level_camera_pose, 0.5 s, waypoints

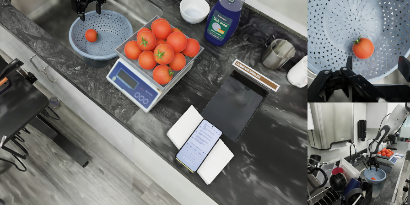R -210 665 672, -13 98 -14, -68 -19 -71, 73. Camera 672, 5 91 41, 100 -6 0
R447666418487598486432481429073

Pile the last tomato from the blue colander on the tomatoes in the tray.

R446674421489599487438483423073
